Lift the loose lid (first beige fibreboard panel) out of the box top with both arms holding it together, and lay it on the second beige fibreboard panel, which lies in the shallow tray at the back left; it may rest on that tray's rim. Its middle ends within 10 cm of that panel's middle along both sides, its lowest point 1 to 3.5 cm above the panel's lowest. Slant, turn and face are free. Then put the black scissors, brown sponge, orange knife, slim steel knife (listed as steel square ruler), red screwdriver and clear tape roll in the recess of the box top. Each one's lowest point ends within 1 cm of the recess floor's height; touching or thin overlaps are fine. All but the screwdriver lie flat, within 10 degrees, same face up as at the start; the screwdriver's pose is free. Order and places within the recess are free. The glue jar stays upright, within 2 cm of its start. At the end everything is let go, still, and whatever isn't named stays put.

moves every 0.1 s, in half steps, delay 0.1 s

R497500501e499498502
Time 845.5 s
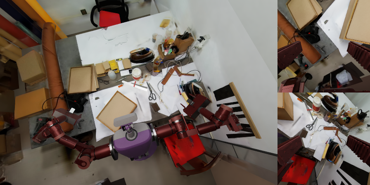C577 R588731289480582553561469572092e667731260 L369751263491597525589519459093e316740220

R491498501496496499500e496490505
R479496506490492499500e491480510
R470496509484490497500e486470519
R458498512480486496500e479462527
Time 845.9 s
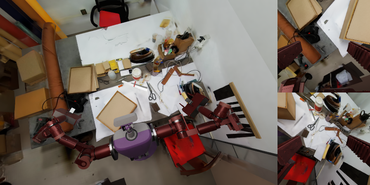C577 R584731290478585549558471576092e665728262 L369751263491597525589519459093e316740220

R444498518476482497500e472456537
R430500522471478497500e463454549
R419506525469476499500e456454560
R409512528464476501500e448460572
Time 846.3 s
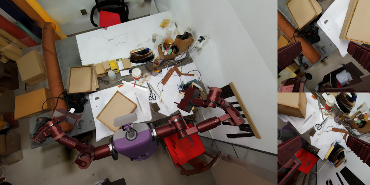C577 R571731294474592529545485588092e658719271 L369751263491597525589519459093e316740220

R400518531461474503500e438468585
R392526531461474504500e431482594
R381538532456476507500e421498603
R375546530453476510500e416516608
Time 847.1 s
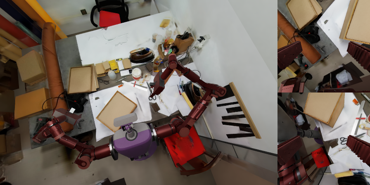C577 R520747306462583458508548587092e626723311 L369751263491597525589519459093e316740220

R373582510448492519500e410608574
R381584505448494517500e414618559
R389586501452498519500e421624544
R399582495455502517500e431622526
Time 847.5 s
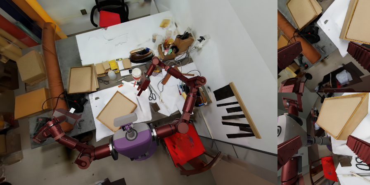C577 R493764308455555430494576564092e607745325 L369751263491597525589519459093e316740220

R408580494455504515500e437620514
R418576493460506513500e444612503
R430570490465508510500e454602494
R442560490470506507500e462588488
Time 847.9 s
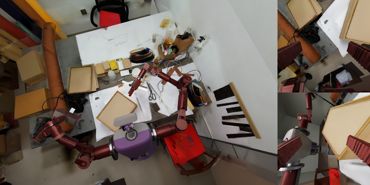C577 R473780306447527419487591539092e594768328 L369751263491597525589519459093e316740220

R454548492477506505500e468570488
R468534494484506505500e483548488
R484518497491502503500e490528493
R498506499e497510497
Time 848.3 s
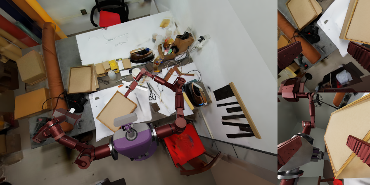C577 R464789305443512419484595526092e588782326 L369751263491597525589519459093e316740220

hold
R503500503
R503500503
hold
hold
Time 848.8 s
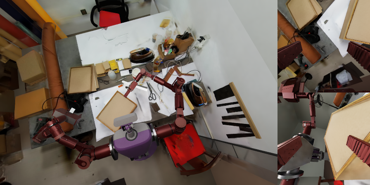C577 R464789305443511418483595525092e588783326 L369751263491597525589519459093e316740220

L505502506e499502502
L516512524501504496500e502506507
L531526548504506493500e503514511
L545540569507508490500e505520518
L558550588510512488500e507526523
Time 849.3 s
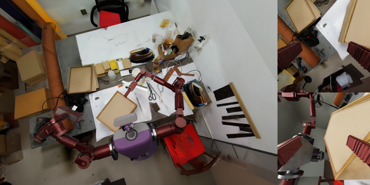C577 R464789305443511418483595525092e588783326 L374755270495596527589516457093e316741221

L569558601512516489500e511532526
L577566608516520488500e514536530
L584572612519522487500e514542530
L590578612520526490500e517546533
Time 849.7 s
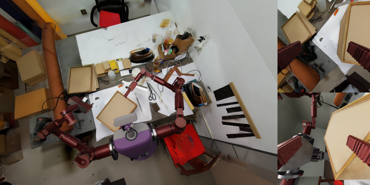C577 R464789305443511418483595525092e588783326 L389767293508592538584514447093e319748227

L599578607522528490500e519548531
L602578595524530491500e520550529
L605572579524532491500e519552525
L605570565523534493500e520552523
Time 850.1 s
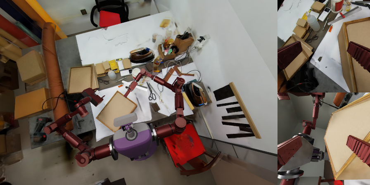C577 R464789305443511418483595525092e588783326 L410783315524583550572520433093e322759233

L605564548523532493500e519550519
L599554531521530492500e519546514
L590548520519528493500e517542512
L572536510516522495500e514534509
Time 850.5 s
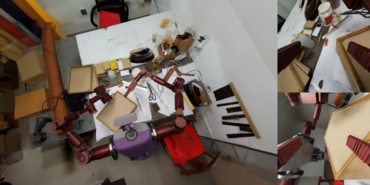C577 R464789305443511418483595525092e588783326 L432795324541572556556529422093e326768237

L556526503511518497500e511526506
L530514499507510498500e507514504
L511506497e502506501
hold
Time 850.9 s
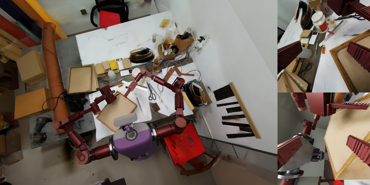C577 R464789305443511418483595525092e588783326 L442799325549566557548534419093e328773238

hold
hold
hold
R502508501 L503504499498500499460
R502514501 L504508495500500500460
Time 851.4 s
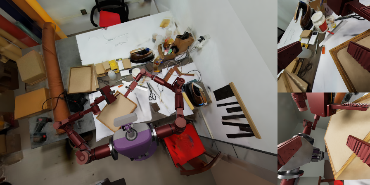C577 R464789305443511418483595525092e588783326 L442800325549566557548534419082e328773238

R501516503 L504510493500500500460
R502516501e497532489 L504510493500500500469
R502512501e497534489 L503506497500500500485e508524500
R500510500 L503506497500500500495e508528500
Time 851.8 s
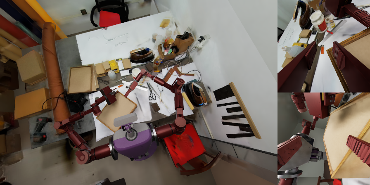C577 R464793306443511419484595525092e587786325 L443801323549566556548534419030e328775237

R500510500 L504508493
R502510501 L502506494
R502506501 L501504498
R500508500e498518493 L503504499
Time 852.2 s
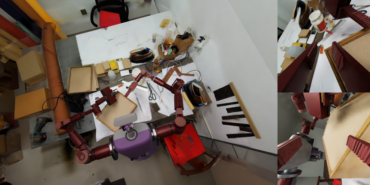C577 R465794305443511418483595525092e587789324 L443803323549566557548534419028e329779237

R500508500e496522492 L503504497e508522500
R500508500 L501504496e510526501
R500508500 L503504497
R500508500 L503502499
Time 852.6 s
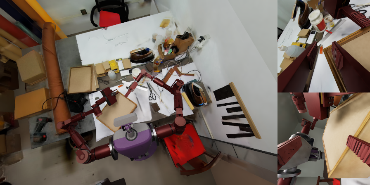C577 R465795306443511418483595524092e587791323 L443804322549566557548534419028e330782237

R500508500 L501502498
R500508500 L500504500
R499510502 L499504502e508522500
R499510502 L499502504e510524501
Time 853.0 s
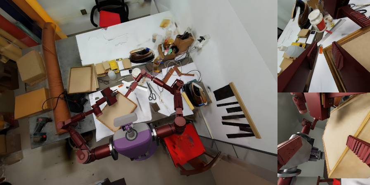C577 R465795306443510418482595524092e586792323 L444804322549566557548534419028e330783237

R497510501 L499504504
R497512501 L499502504
R497512501 L499502504
R497512501 L499502504
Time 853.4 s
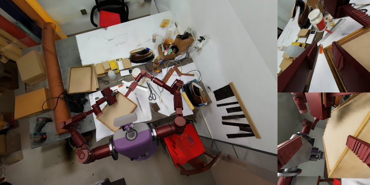C577 R465795306444509418482596523091e586792323 L443805323549566556548534419028e332786237

R497514501 L501504504e510520501
R497514503 L501504504e512522502
R497514503
R497514501e497512495 L499502502
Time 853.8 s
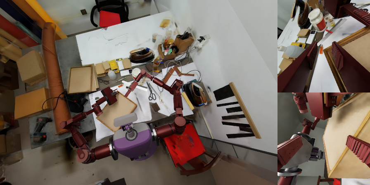C577 R465795306444508418482596522091e585792323 L443805323549566556548534419028e333788237

R497514501e499512496
R497514501
R497514501
R497514501
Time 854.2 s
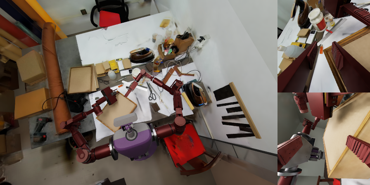C577 R465795306444508418481596522091e585793322 L443806324549566556548534419028e333788237

R498512499
R498512499
R497512501
R499512502
R500514500
R498512499
R497512501
R497514501
R498512499
R498512499 L496502505
R499512502 L493506508
R499514502 L493508508
R498514499 L494506505
R498512499 L495504503e507516498
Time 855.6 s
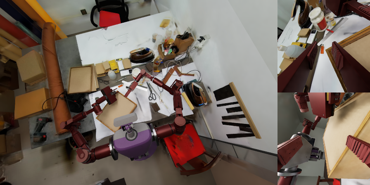C577 R464795306444508418481596522091e585794322 L442806325549566557547534419028e333789236

R497512501 L496504501e508520496
R499512502 L496506499
R499512502 L497506497
R498512499 L497506495
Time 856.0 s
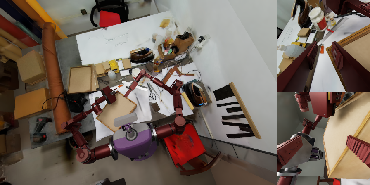C577 R464795306444508418481596522091e585794322 L442807325550566556548534419028e333791235

R498512499 L497504495
R499514502 L499504497e507516498
R500512500 L499504497e509520499
R498512499 L501504496496498499500
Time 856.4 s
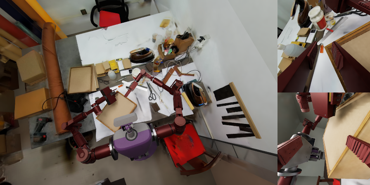C577 R464795306444508418481596523090e585794322 L441808324549566557548534419028e334793234

R497514501 L503504499494498498500
R499512502 L504502499493500496500
R498512499 L505502497493500496500
R498512499 L503502497493500496500
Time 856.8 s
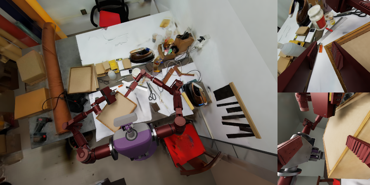C577 R464795306444508418481596522090e585794322 L441808324550567555549530418028e334794235

R499512502 L503502497e510514501
R499512502 L503500497e512518502
R498512499 L505500497499500497500
R498512499 L505502497
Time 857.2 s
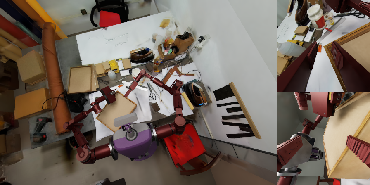C577 R464795306444508418481596522090e585794322 L441809324551568553550527418028e336796235

R499514502 L506502495496500499500
R499512502 L506502495
R498512499 L505502497
R500512500 L505502497e510514501
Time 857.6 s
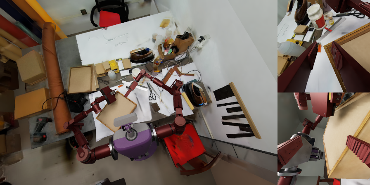C577 R464795306444508418481596522090e585794322 L441809324551568553550526417027e336796235

R499512502 L506502495e511516499
R497512501 L508502494
R498512499 L508502494
R500512500 L506502495
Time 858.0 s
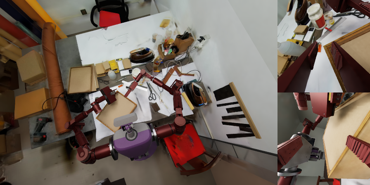C577 R464795306444508418481596522090e585794322 L441809324550569553550527418026e338798236

R499512502 L506502495
R497512501 L506502495
R498512499 L506502495
R500514500 L506502495
R499512502 L506502495
R497512501 L505502497
R497512501 L505502497
R497512501 L506502495
R498514499 L504502495
R500514500 L506502495
R497512501 L505502497
R497512501 L503502497
R500512500 L506502495
R498512499 L508502494
R497512501 L509502492499502497500
R497512501 L508500494502502501500
R498514499 L508498494503502503500
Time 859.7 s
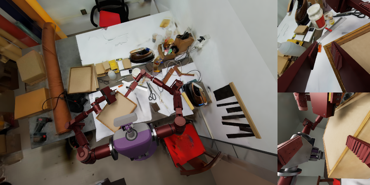C577 R465795306444508418481596522090e585793322 L442809324550568553550528418026e338798236

R499514502 L506494494503500503500
R497514501 L506490494501500503500e510508507
R498536508504504495500 L506488494501502503500e513506511
R499514504 L503486499503500505500
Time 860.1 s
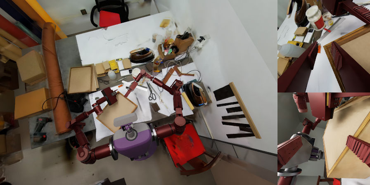C577 R464795306444508418481596522091e585793322 L444807322550568554548530418026e339798237

R499512502 L501484498499500504500
R499512502 L499486497496500501500
R497512501 L500486500492500498500
R497512501 L500486500489498496500e512496514
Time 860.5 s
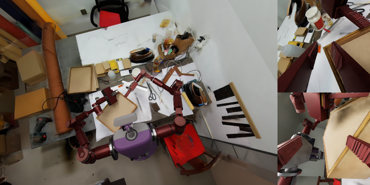C577 R464795306444508418481596522091e585794322 L444805321549570552547529417026e340797240

R499512502 L501482498490498499500e515494519
R499512502 L503480499492500500500
R499512502 L504474499496500501500
R499512502 L505472497497498503500
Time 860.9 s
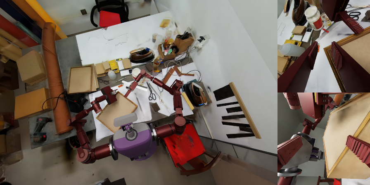C577 R464795306444508418481596522091e585794322 L444801321549573548548523415026e342794243

R499512502 L503482499
R497512501 L503482499503500505500
R497512501 L505476497503500509500
R499512502 L505474497503500509500
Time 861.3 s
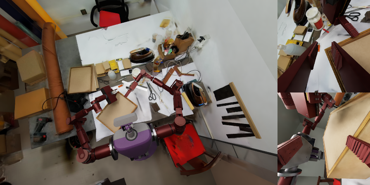C577 R464795306444508418481596522091e585794322 L445797321546575548548524416026e344790247

R499512502 L505474497504500508500e517486520
R499512502 L508472496504500508500e519486521
R499512502 L508474496504500508500
R499512502 L508474496506500508500
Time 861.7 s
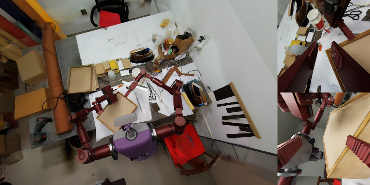C577 R464795306444508418481596522091e585794322 L446791320541576550546529416026e347786252

R499512502 L508474496506500508500
R499512502 L508474496504500508500
R497512501 L508474494504500508500
R497512501 L510474495505500510500
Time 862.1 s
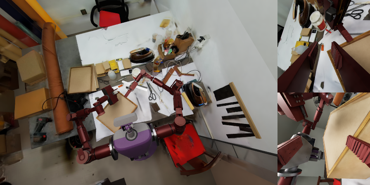C577 R464795306443508418481596522091e585794322 L447786319537577552545535418026e349780256

R499512502 L508480496504500508500
R499512502 L508480496505500506500e520488517
R499512502 L510478495506498508500e524488518
R499512502 L508488496
